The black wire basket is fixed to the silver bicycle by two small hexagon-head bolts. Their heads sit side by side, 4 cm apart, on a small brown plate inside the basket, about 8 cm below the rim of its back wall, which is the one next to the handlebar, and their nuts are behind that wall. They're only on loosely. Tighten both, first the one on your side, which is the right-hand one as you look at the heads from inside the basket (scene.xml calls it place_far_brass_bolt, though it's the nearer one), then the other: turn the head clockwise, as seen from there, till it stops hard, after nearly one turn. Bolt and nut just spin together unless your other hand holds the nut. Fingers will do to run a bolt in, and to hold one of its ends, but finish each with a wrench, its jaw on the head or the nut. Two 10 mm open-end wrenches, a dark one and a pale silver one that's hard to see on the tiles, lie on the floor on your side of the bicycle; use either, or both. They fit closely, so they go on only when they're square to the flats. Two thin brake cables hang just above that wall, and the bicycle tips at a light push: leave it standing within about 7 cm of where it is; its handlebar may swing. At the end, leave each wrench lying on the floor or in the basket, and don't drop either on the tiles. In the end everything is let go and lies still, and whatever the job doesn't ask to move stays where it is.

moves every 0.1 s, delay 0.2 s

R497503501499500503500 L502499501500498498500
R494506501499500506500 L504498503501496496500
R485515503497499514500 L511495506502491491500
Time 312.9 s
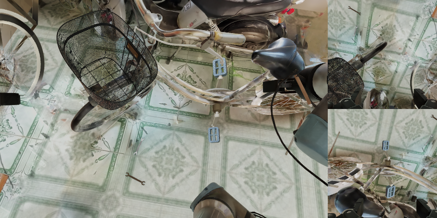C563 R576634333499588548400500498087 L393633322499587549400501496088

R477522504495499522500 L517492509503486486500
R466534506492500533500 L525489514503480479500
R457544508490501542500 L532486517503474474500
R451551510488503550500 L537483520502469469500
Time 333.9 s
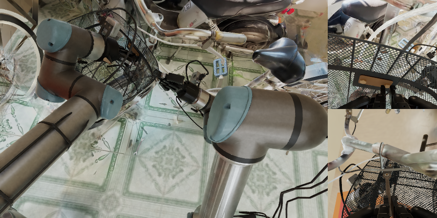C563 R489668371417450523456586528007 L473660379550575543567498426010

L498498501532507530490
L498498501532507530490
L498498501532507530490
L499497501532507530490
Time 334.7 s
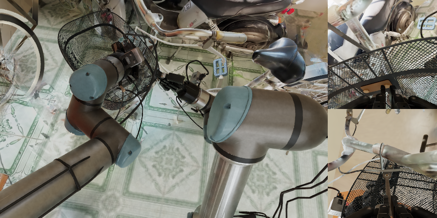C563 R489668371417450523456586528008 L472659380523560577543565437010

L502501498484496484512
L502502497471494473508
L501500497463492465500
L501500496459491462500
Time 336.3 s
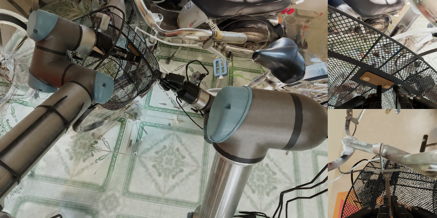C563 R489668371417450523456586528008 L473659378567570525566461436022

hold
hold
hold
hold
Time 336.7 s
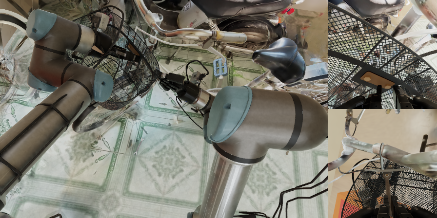C563 R489668371417450523456586528008 L473659379568569524565459436022

hold
R500501499501498499492 L500500499501499501500
L501500497501498500500
R501501499 L501499497501498500478
L501499497500498500478
L500499499508500507478
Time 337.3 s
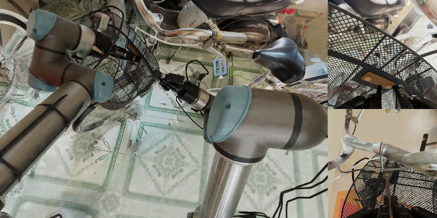C563 R489668370416450522456586527008 L473660379567570525566460436022

L499500500515502514490
L498500501522504521488
L497500501526505526490
L497500501529506528490
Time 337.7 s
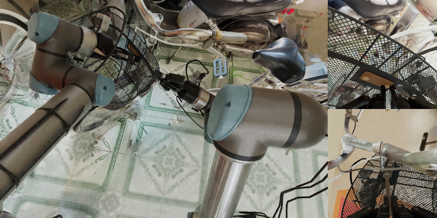C563 R489668370416450521456586528008 L473659378564571529568466435010

L497499501530506529490
L497499501530507530490
L497499501531507530490
L497498501531507530490
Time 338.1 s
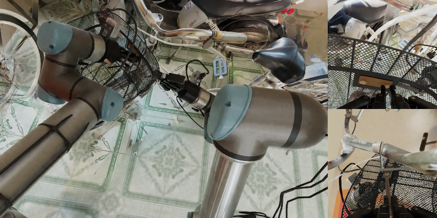C563 R489668370416450521457586528008 L473660379549575544568498427010

L497498501531507530490
L497497501531506530490
L497497501531506530490
L498497501531506530490
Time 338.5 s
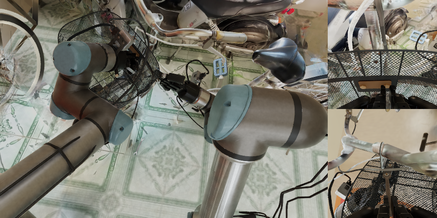C563 R489668370416450521456586528008 L472659380534571562560534428010

L498496501531506530490
L499497500523505523514
L500498500515503515512
L500499499498499498512
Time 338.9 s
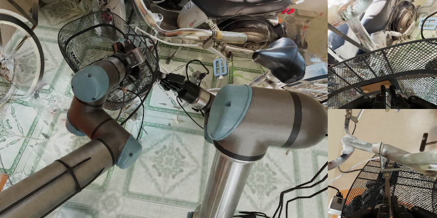C563 R489668370416450521456586528007 L472659380523561576546562436010

L501500498483496484512
L501502497471494472508
L500501496464492465500
L500501495460491461500
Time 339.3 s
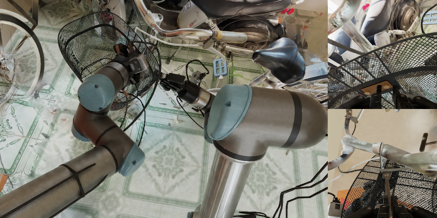C563 R489668370416450521456586528008 L472659380519556581540571441023

L501500494458491459500
L502499494456491458500
L503499495456491458500
L503498496456491457500
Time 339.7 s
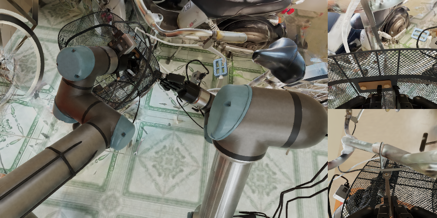C563 R489668370416450521457586528008 L472660379536572560561530427022

L504498497456490457500
L503498498466492468500
L501498499476495478500
L500498500486497487500
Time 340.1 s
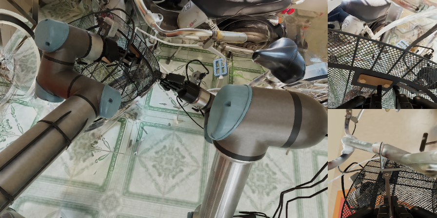C563 R489668370416450521457586528007 L473660378558574536569480430022

L500498500493499494500
L500499500497499497500
hold
hold
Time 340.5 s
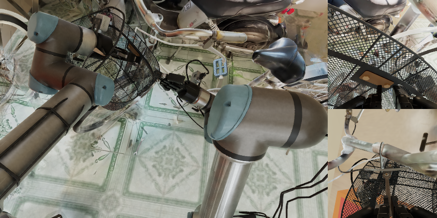C563 R489668370416450521457586528007 L474660378566570527567461437022

hold
hold
hold
R500500500501499500492
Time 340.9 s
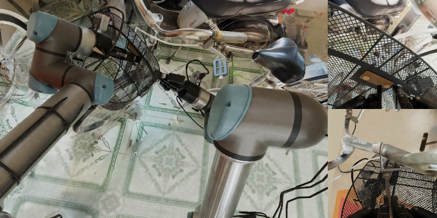C563 R489668370416450521456586528007 L474659378567569526567459438022

R500501499 L500501500
L500502499500500500478
L500501499500500500478
L499501500508501507478
L499500501515503514490
R500500501 L498500502522504521489
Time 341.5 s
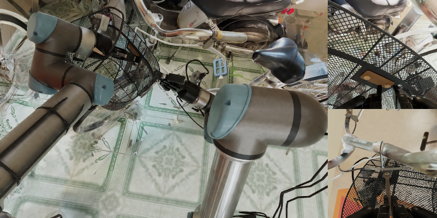C563 R489668370416450520456585528008 L474660378567569527567460438016

L497500502526505526491
L497499502529506529491
L496499502530506530491
L496498502530506530491
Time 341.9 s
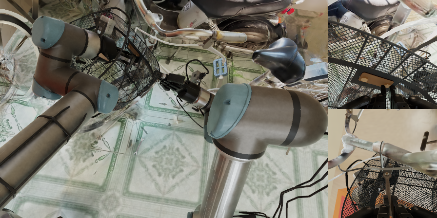C563 R489668370416450520456585528007 L473660378559573535569476432009

L497498502530506530491
L497497502530506530491
L497497502531506530491
L497496501531507531491
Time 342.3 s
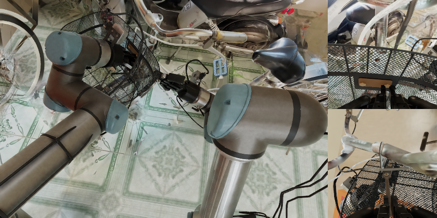C563 R489669370416450520456585528008 L473660379543574551567512427009

L497496501531507531491
L498496501531506531491
L498495501531506530491
L499496501523505523514
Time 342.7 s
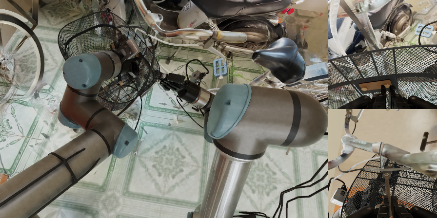C563 R489669370416450520456586528008 L472660380527566570554550432009

L500497501515503515513
L501498500498499498513
L501500499484496483513
L501501498472494472508
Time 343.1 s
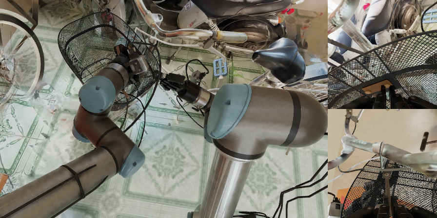C563 R489668370416450520456585528008 L472659380518555582538573443011

L501501497464492464500
L501500496460491460500
L501499495458491458500
L502499495457491457500
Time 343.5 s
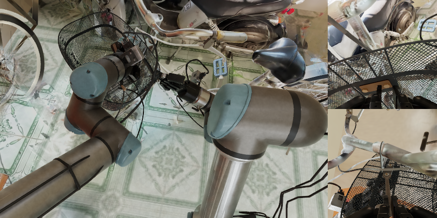C563 R489668370416450520456585528007 L472660380526565571552552433022

L502499495456491457500
L503498496456491457500
L504497498456490457500
L503497499466493468500
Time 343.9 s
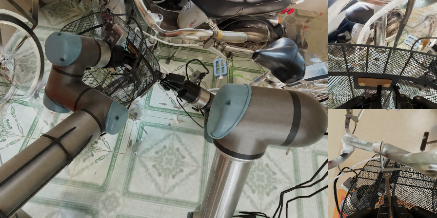C563 R489668370416450520456585528008 L473660378546575548568505427022

L502497500477495478500
L500497501487497487500
L500498501493498494500
L500499501497499497500
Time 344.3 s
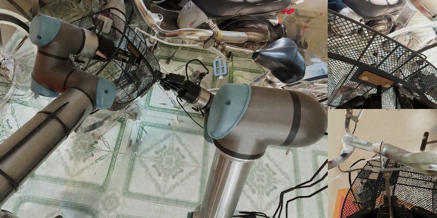C563 R489668370416450520456585528008 L474660378564571530568467435022

hold
hold
hold
hold
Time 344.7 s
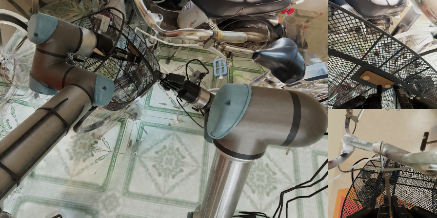C563 R489668370416450520456585528008 L474660378567569527567460438022

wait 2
R501500500500499499492 L500500499
L500500499500499500500
L500500499500499500478
L500500498500499500478
R501500500 L499500499507501507478
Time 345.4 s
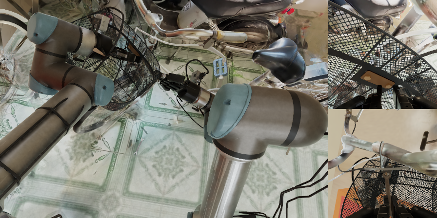C563 R489669370415451520456586527008 L474660378567569527567459438022

L499500500515503515490
L498500501522505522489
L497500502526506526490
L497500502528506529490
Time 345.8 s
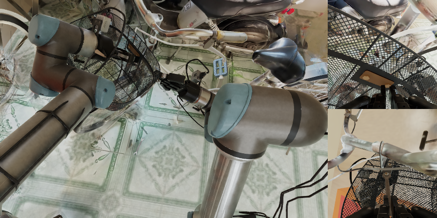C563 R489669370415451519457586527008 L474660378563571531569466436010

L497499502529506530490
R500500500 L497499502530506530490
R500500501 L497498502530507530490
L497498502530507531490
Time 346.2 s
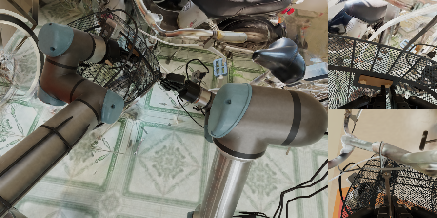C563 R489669370415451519457586527008 L473660379549575545570498428010

L497497502530507531490
L497497501530506531490
L497497501531506531490
L498496501531506531490
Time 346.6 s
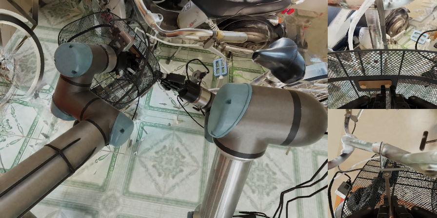C563 R490669370415451519457586528007 L472660379533571562562534429010

L498496502531506531490
L499497501523505523514
L500497501515503515512
L500499500499500499512
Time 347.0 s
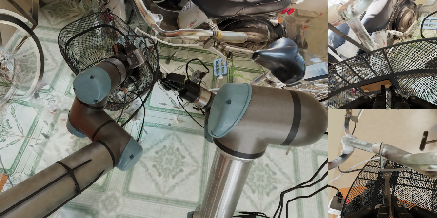C563 R490669370415451519457586528007 L472659380520559578545565439010

L501500499485497485512
L501502498474495474508
L500502497467493467500
L501502497463492464500
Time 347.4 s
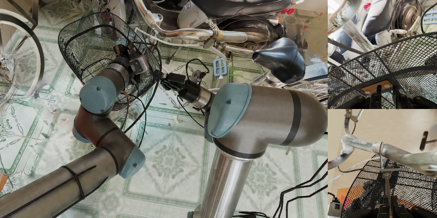C563 R489669370415451519457586528007 L472659380519557580543569441022

L503501498462492462500
L503500498470494471500
L502500499479496480500
L501500500488497488500
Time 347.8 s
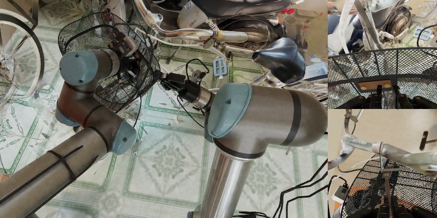C563 R489669370415451519457586528008 L472660379533570563561535429022

L500500500494499494500
L500500501497499497500
hold
hold
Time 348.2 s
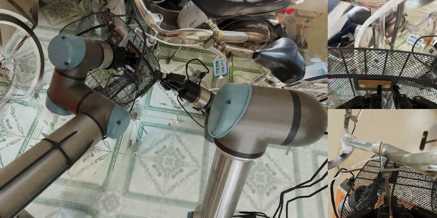C563 R489669370415451519457586528008 L473659379540574554566517427022

hold
hold
hold
hold
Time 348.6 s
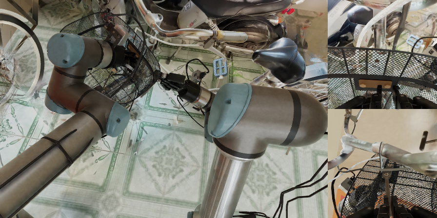C563 R489669370415451519457586528008 L473660379541574553567515427022

hold
R500500499501499500492 L500500499
L500501499
L500501499501500501478
L500501499501500501478
L499500499506501506478
L499499500511502511490
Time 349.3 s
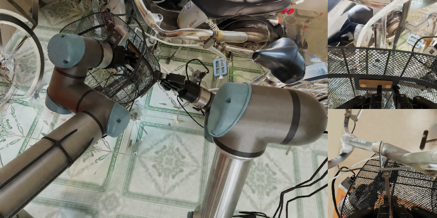C563 R489669370415451519457586528008 L473660379541574554567516427022

L498499501516503516489
L498498501519504519490
L498498501521504521490
L498498501522505522490
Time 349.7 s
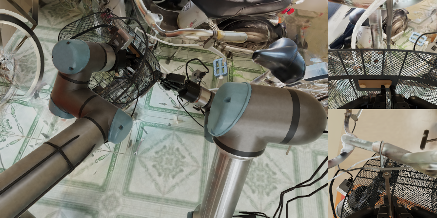C563 R489669370415451518456586528007 L473660379536572559564527428010

R502496499495499496492 L498497501522505523490
R504493498491498491492 L498497501523505523490
R505489497487497487492 L499497501517504518490
R506487496484497485492 L500498501512502512490
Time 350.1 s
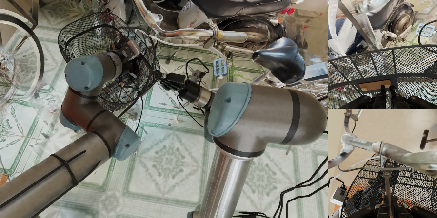C563 R489668370414452518457586527007 L472660379526566571554550433010

R506485496483497483492 L500498501507501507490
R506484496483497483492 L501499501503500503490
R506484497482497482492
R506484498482497482492
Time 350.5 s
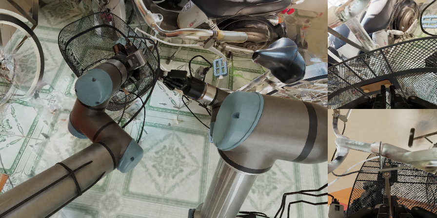C563 R491665369409464521467593515008 L472659380520560578546564439010

R504488498486497487492
R503492499491498491492
R502495500495499495492
R502497500498500497492
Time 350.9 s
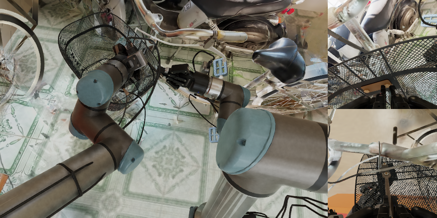C563 R492662369405479522479598502008 L472659380520559578545565439009

R501498500
hold
hold
hold
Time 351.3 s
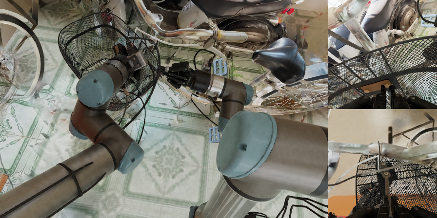C563 R492661369404484522483598498008 L472659380520559578545565439009

hold
hold
hold
hold
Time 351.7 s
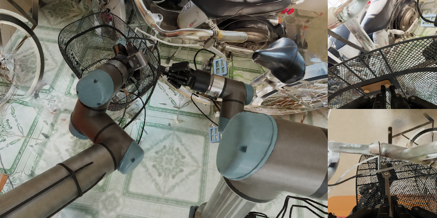C563 R492661369404484522483599498008 L472659380519559578545565439009

L500499501503501502491
R500500501 L500499501505501504491
L500498501507502507491
L500498501509502508491
L500498501507502507491
L500499501505501505491
L500499501503501503491
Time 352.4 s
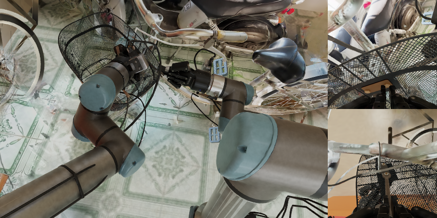C563 R492661369404484522483599498008 L472659380518556581541570442010

hold
hold
hold
hold
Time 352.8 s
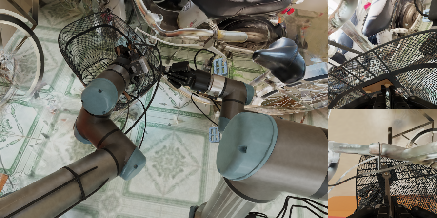C563 R492661369404484522483599498008 L472659380517554583538574444006

hold
hold
R498504500504501505492
R497509500509502510492
R495513501513502514492 L500500500500500499522
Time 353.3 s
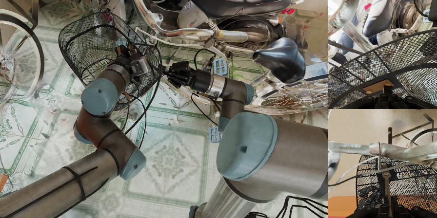C563 R492661369404484522483599498007 L472659380517553583538574445000

R494517501516503517492 L500500500500500499522
R495514501513503514492 L500500500499500499522
R497511501509502510492 L500500500499499499522
R500508501505501506492 L499500498499499499512
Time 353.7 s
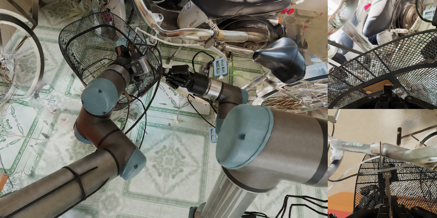C563 R492663369406473522474596508007 L472659380517553583538574444005

R502506502502501503492 L497498497
R504506501 L496497495
R506506501 L495496493
R508508499 L495496492
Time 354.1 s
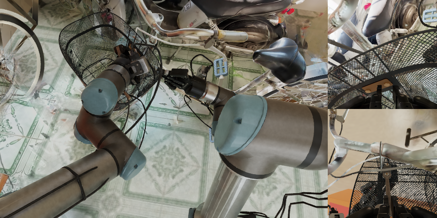C563 R491665370409465521468594514008 L472659380517554582539573444022

R510510497 L496496492
R508509496 L497497494
R505507497 L498498496
R503505498 L498499497
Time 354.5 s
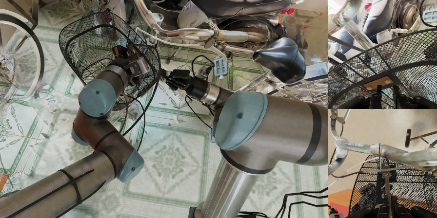C563 R493666370409465522468594515007 L471658378517554582539573444022

R501503499 L499500498
R500502499
hold
hold
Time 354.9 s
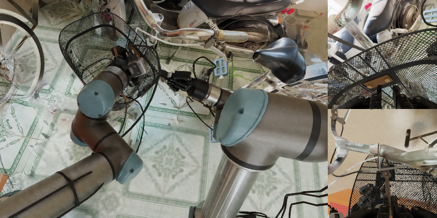C563 R494667369409465522468594515007 L470658377517554582539573444022

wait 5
R496503505505501500492 L497499504490498490500
R492506509509503501492 L494498507481496481500
R488508513514505501492 L491497510472495472500
R486510516516506502492 L489495511466493466500
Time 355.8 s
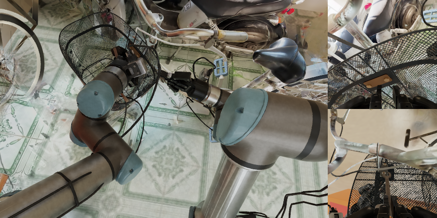C563 R494668369409465522468593515007 L470658377518556581541571443022

R484511518517506502492 L488494512463493463500
R484511518518507502492 L488493512462492461500
R485505516515505502492 L488493512461492461500
R487500513512504501492 L487492512461492461500
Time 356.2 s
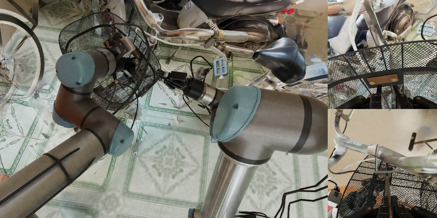C563 R491671373410462521468591528007 L468657380530569566558541430022

R489494509508503501492 L491494511464492463500
R491491506504502501492 L494496510467493466500
R494492504 L498498508470493470500
R496492502 L501500507473494472500
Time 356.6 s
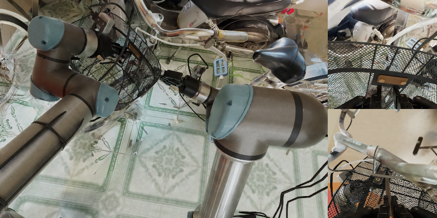C563 R488671376411459520468587538007 L466656383549575544569497428022

R498494501 L501501505480496480500
R499496501 L501500503487497487500
R500497500 L500500502492498493500
R500497500 L500500501496499496500
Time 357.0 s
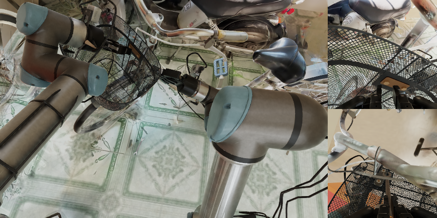C563 R487670376412458521468586539008 L466656385564571531568466436022

R500498500
hold
hold
hold
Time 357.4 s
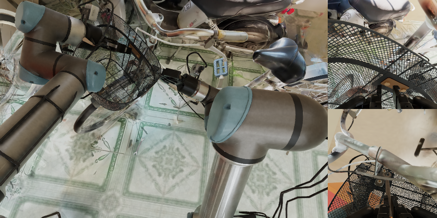C563 R487669377412458521468586539008 L466656385567569528567460438022

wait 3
R499497502 L501500500
R498494504500499499492 L501501501
R496492505 L502501501
R495491505 L503502501
